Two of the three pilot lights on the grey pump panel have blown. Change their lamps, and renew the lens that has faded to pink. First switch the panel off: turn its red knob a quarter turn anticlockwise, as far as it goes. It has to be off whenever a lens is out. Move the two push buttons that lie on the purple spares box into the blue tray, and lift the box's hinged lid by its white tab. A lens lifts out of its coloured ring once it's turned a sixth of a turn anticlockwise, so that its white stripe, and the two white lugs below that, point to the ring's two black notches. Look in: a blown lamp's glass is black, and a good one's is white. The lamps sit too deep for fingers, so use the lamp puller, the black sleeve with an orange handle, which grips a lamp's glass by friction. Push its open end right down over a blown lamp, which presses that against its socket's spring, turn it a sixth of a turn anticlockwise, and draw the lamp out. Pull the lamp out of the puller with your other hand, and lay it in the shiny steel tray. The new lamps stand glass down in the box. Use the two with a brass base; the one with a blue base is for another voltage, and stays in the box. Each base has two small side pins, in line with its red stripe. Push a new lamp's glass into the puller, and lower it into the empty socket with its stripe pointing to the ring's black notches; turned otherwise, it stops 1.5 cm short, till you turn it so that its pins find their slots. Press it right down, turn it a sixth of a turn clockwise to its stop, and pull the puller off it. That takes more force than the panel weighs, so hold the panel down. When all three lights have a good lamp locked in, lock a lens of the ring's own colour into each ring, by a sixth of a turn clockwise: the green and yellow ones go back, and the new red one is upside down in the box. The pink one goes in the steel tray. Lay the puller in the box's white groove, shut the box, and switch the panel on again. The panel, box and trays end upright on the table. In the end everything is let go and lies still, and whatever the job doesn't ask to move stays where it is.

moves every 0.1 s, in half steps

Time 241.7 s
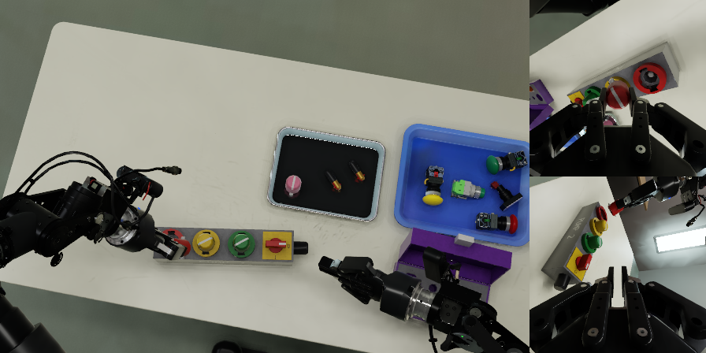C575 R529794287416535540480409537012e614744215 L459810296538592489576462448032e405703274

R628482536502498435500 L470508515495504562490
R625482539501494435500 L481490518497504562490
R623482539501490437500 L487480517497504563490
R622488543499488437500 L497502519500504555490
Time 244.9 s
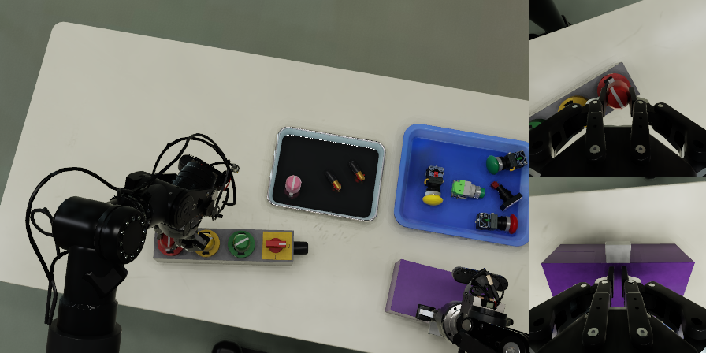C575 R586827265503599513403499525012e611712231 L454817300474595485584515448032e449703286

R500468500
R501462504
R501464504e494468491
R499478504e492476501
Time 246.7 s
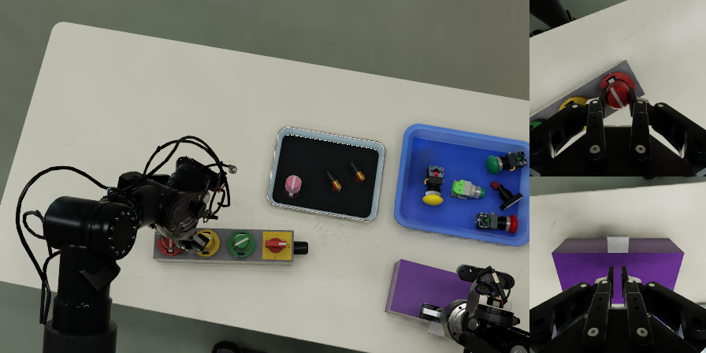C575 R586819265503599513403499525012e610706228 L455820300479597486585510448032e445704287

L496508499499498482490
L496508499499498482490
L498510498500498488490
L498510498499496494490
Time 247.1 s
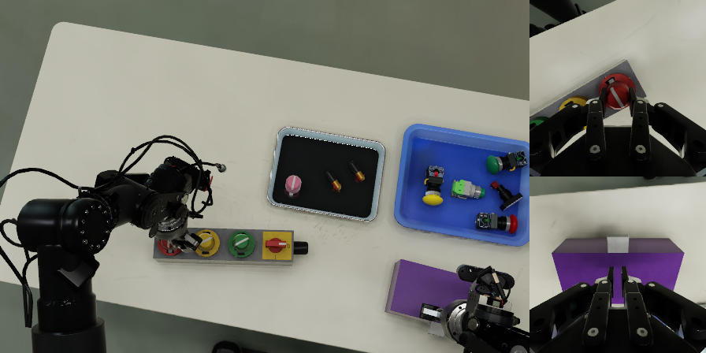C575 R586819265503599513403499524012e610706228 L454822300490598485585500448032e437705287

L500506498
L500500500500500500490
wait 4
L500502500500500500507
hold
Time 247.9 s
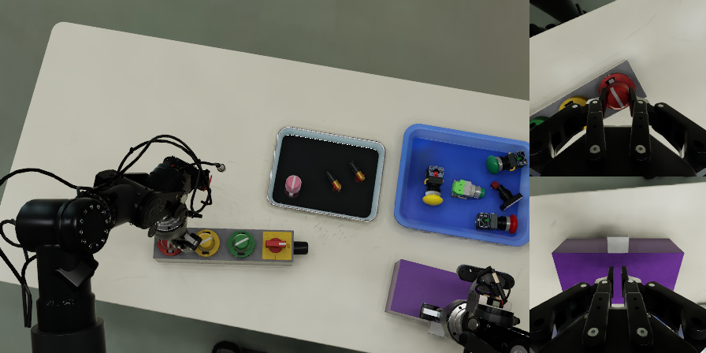C575 R586819265503599513403499524012e610706228 L454822300491598485585500448032e436705287

L500504500
L500506500
L500506500500514500500
L500504500500528498500
L500504500500542498500
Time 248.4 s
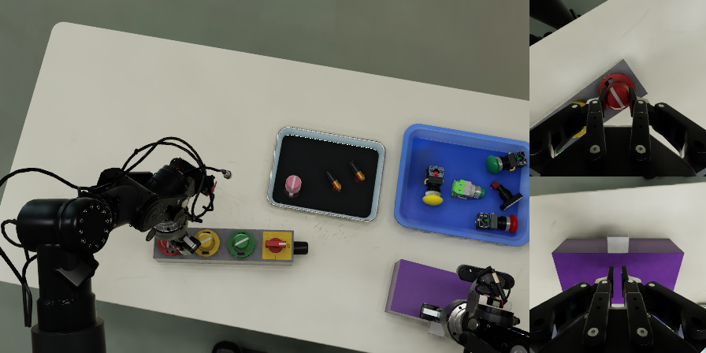C575 R586819265503599513403499524012e610706228 L454822300489598486576500435033e437705287

L500504500500552500500e514496499
L498502500500556500500e518494499
L498502500500558500500
L498502500500558500500
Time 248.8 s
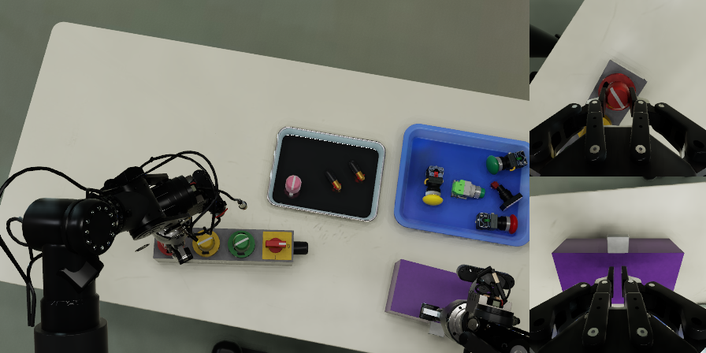C575 R586819265503599513403499524012e610706228 L454822300485598492543499410033e439704287

L500502500500558500500
L500502500502556500500
L498502500500556500500
L498502500500542500500
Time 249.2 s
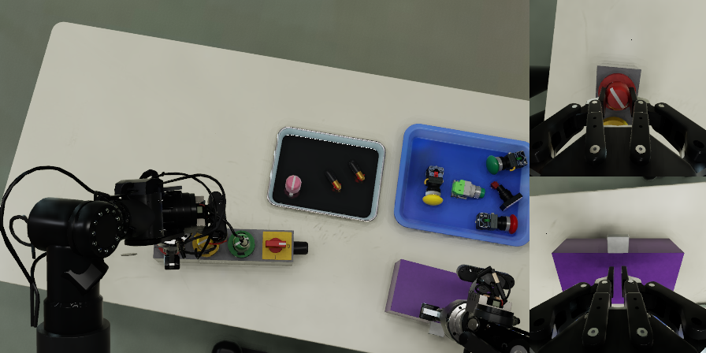C575 R586819265503599513403499524012e610706228 L454822301483599499503500400033e441703286

L498500500500528500500
L498500498500516500514
L500500500500504502514
L500500500500500500510
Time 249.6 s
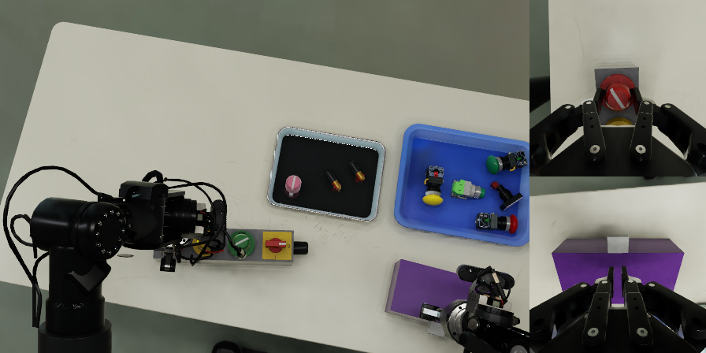C575 R586819265503599513403499524012e610706228 L454823300483598501493500400045e442702286

hold
hold
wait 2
L504474499
L508448499
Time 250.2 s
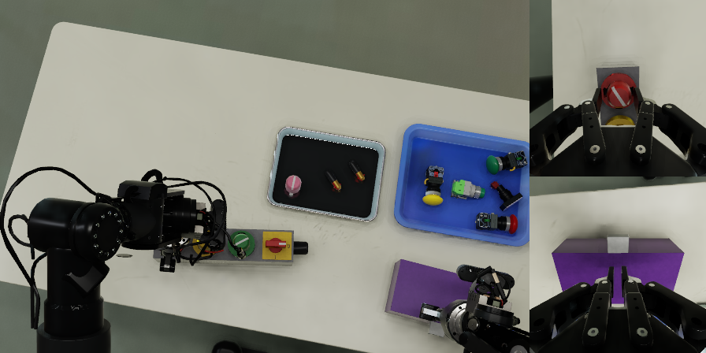C575 R586819265503599513403499524012e610706228 L454819300483599500493499400046e441700285

L511450502504488499482
L509466504506476497482
L509476504507460495489
L511480504509446492500
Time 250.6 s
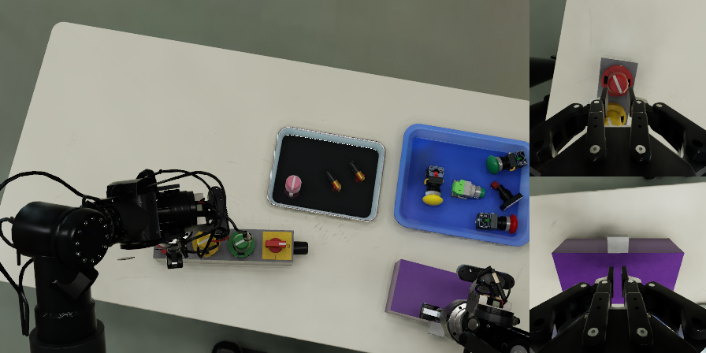C575 R586819265503599513403499524012e610706228 L456813301485599501517504402029e439695283

L515486503508440490500
L517490503508440490500
L519492503509440492500
L523494502509440492500
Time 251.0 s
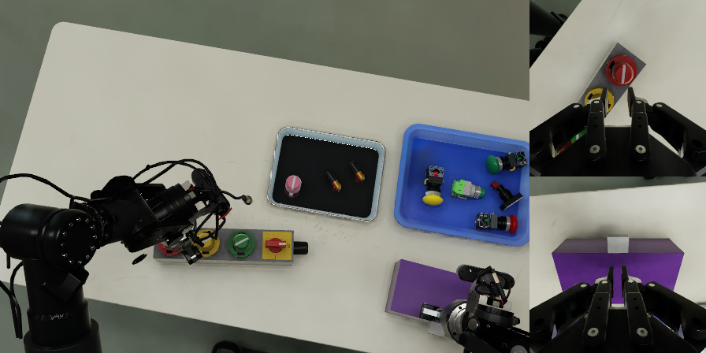C575 R586819265503599513403499524012e610706228 L460811301492600502560506420029e436694282

L525494502507442493500
L523496502505442493500
L525498504504442491500
L527498503504440491500
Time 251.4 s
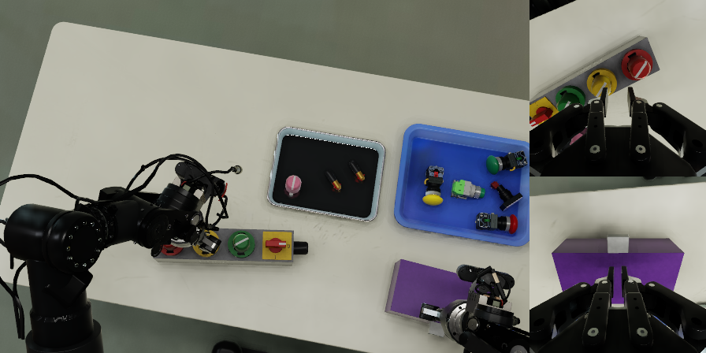C575 R586819265503599513403499524012e610706228 L465810301497600502590503456029e438692281

L529500501504440491500
L531500501503442491500
L532500498501442492500e528494497
L535502500501440492500e532494496
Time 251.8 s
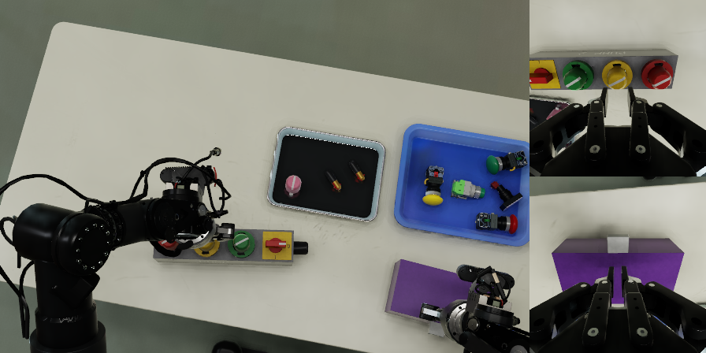C575 R586819265503599513403499524012e610706228 L472810301503600503600497501029e441692281

L535502502501442492500
L536502500499442492500
L540504497496440491500
L542504497496440491500e521506502
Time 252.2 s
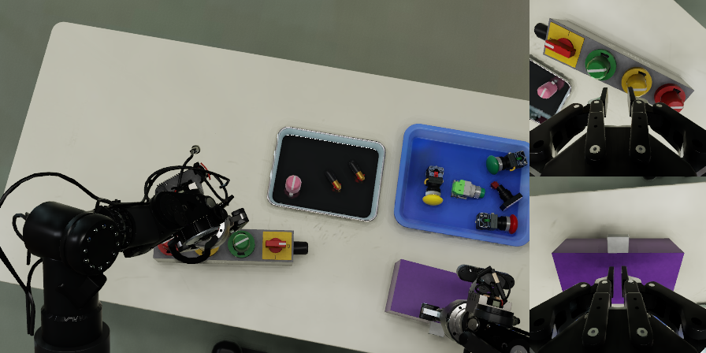C575 R586819265503599513403499524012e610706228 L480810301508600504589491546029e443693282

L544506496496442491500e523508502
L547506500496442491500
L552508495494440489500
L552510495492442489500
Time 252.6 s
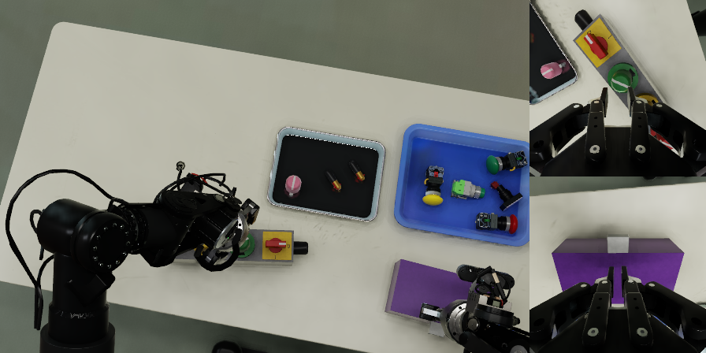C575 R586819265503599513403499524012e610706228 L489811300513599506563487577029e446696283

L555512492492442489500
L560514493492442489500
L557518492490446490500
L552520493490448490500
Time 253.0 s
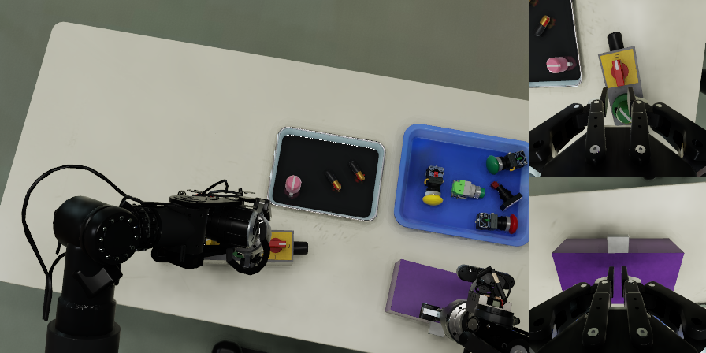C575 R586819265503599513403499524012e610706228 L502813300519598507518489598029e448703286

L533520494491462494500
L517516495493476495500e520508500
L508508497497488496500e518496497
L502502502
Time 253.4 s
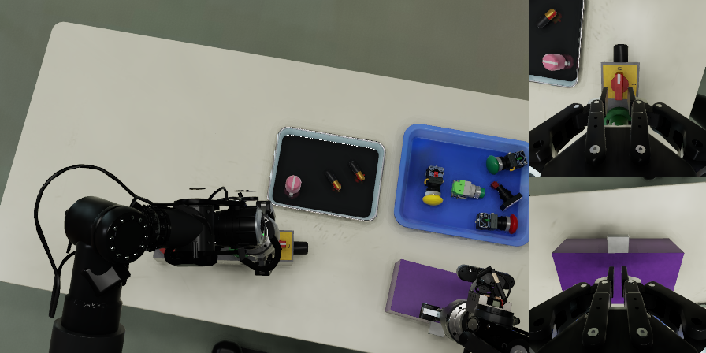C575 R586819265503599513403499524012e610706228 L505816299521597507502493600029e450706286

hold
hold
R514480520500500500540 L506522499
R527460540500500500540 L512542500
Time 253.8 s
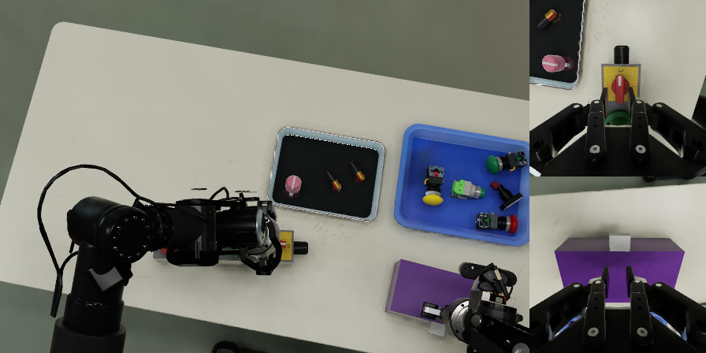C575 R588817267502599511403500524034e610705228 L506818299522597507502492600029e451707287

R534452555504502499535 L508538499
R533456549504502499516e488470500 L506524497
R521474529502500500506e489478504 L502510500500500502483
R508488513 L502504498500500502483
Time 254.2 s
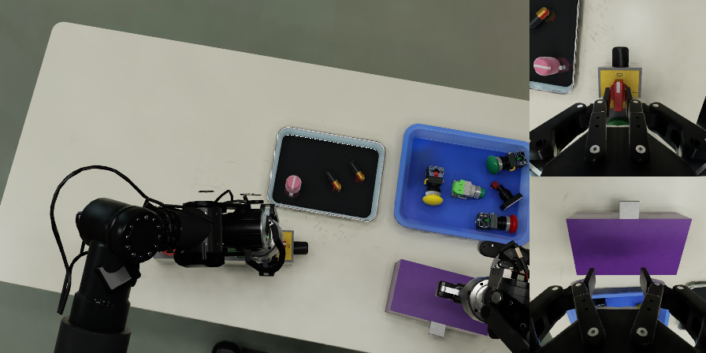C575 R593811274502599513403499524059e608701227 L507822299521598507502493600019e453711287

L500502500500500500489
hold
hold
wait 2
L500500500500512500500
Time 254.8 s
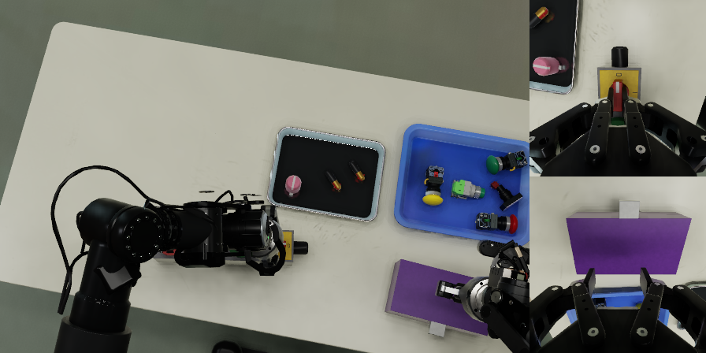C575 R593810274502599513403499524059e608701227 L507823299521598506504493600013e454711287

L500500500502524500500
L500500500506538499500
L500498500506550499500
Re488484512 L500498500506554499500
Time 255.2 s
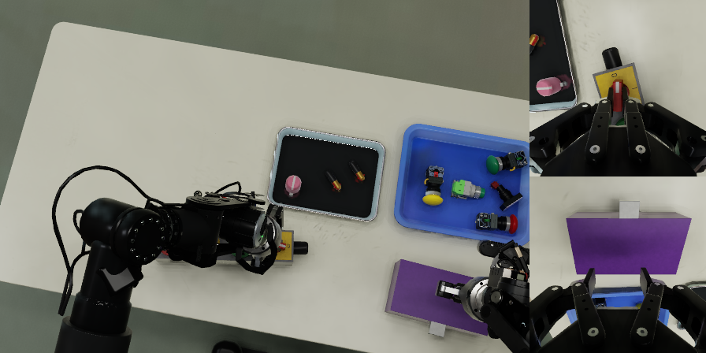C575 R593811274502599512403499524059e608701227 L507823299523597502534489593014e454710287

Re486482513 L500498502506552499500
R501498504 L500498502508552497500e491508504
L502498502508554497500e485510507
L502500502503552495500
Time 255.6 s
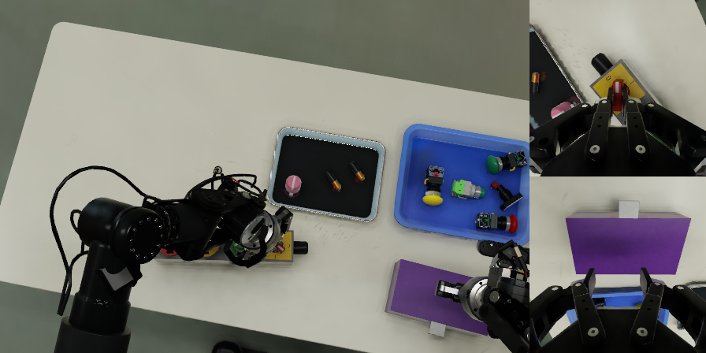C575 R592811274503599513403499524059e607699228 L507822299525597498565485574014e454710287

L502498502503552493500
Re488484510 L500498502503552493500
Re486484513 L502498500503552495500
L502500502503552495500
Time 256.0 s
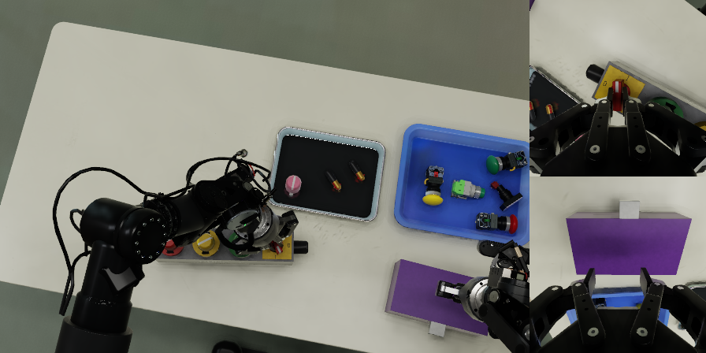C575 R593811274503599513403499524059e605698230 L507822299526596488590480538014e455712287

L502500500503554493500
L502500502503552491500
L502500502501550494500
L502500502501536496507
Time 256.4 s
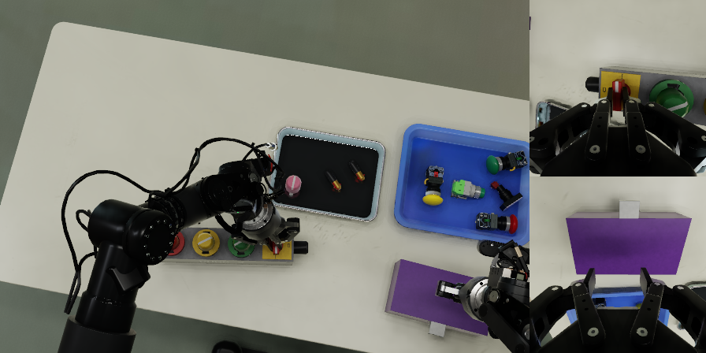C575 R593811274503599513403499524059e605698230 L506822299525595480597476505015e456714287

L504500501499524496500
Re491492506 L504500499500512498514e496512503
Re493492505 L504500501502504500510
L500500500500500500505
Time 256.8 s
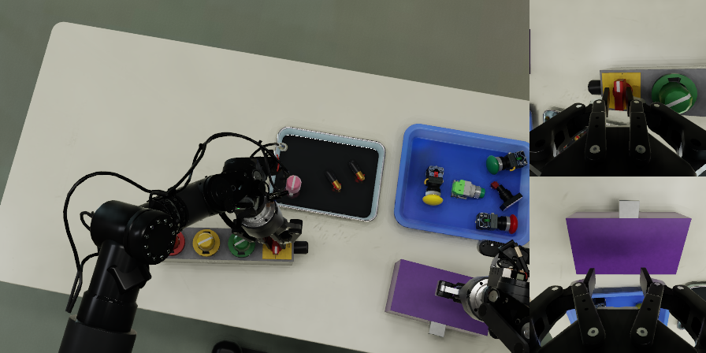C575 R593811274503599513403499524059e604697231 L507822299524595478596474494025e456716287

hold
hold
hold
L495476505
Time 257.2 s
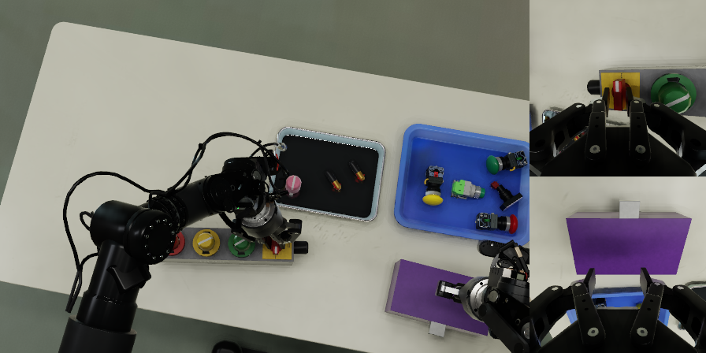C575 R593811274503599513403499524059e604697231 L507822299524595478597475494025e456715287

L490454510
L480430516502500498536
L472416513502500498536
L473426511500500500523
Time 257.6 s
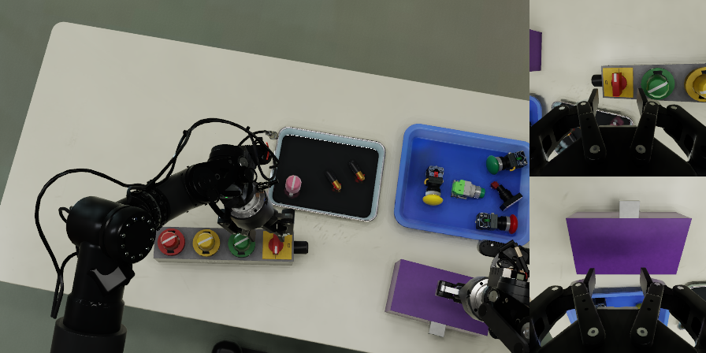C575 R593811274503599513403499524059e604697231 L502808300524594477596474495056e451706286

L481444509502500500506
L491474504
L496492503e507486495
L500498500e511494496
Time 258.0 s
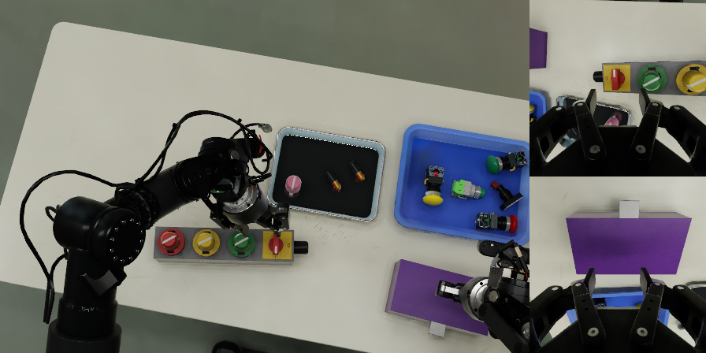C575 R593811274503599513403499524059e604696231 L500803301525594478596474495059e449701285

hold
hold
hold
hold
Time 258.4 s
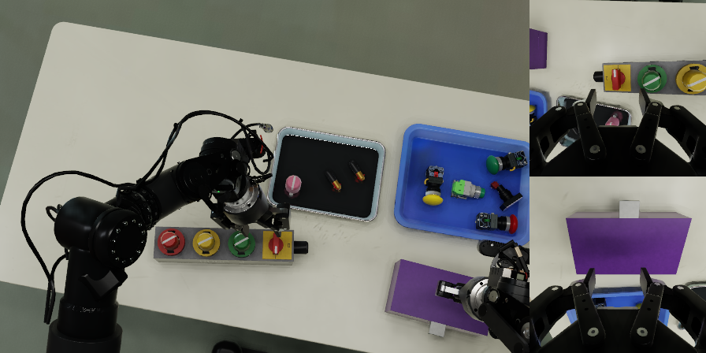C575 R593811274503599513403499524059e604696231 L500803301524594478596474494059e449701285

hold
hold
hold
hold
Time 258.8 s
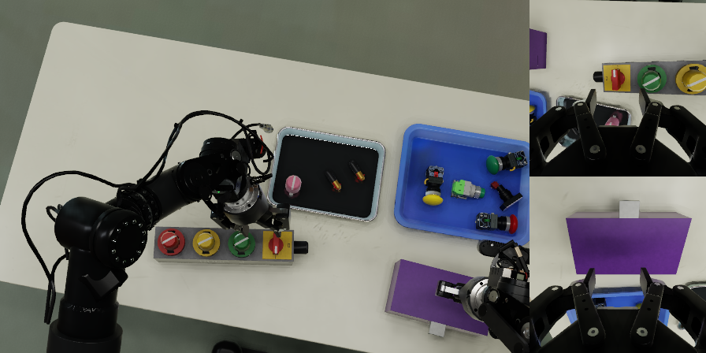C575 R593811274503599513403499524059e604696231 L500803301524594478596474494059e450701285

hold
hold
hold
hold
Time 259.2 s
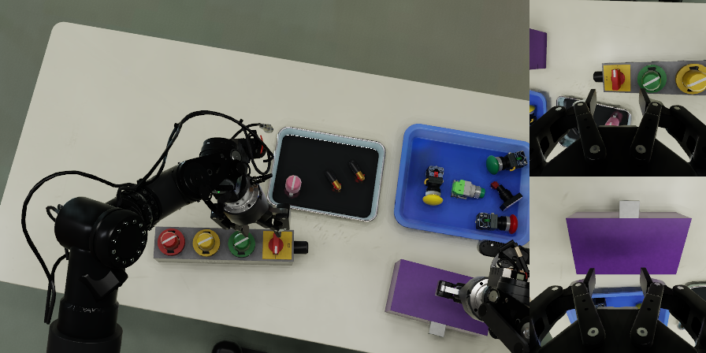C575 R593811274503599513403499524059e604696231 L500803301524594478596474494059e450701285

hold
hold
hold
hold
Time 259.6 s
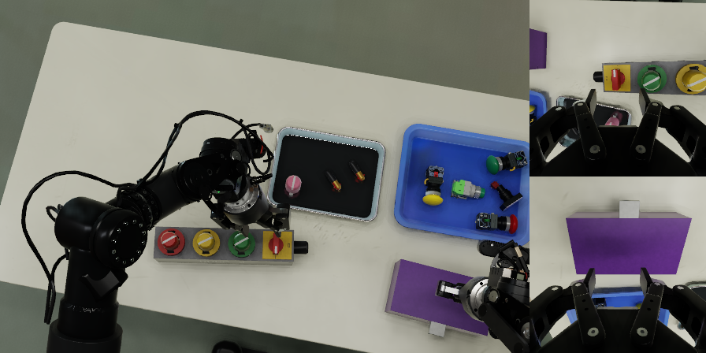C575 R593811274503599513403499524059e604696231 L500803301524594478596474494059e450701285

done
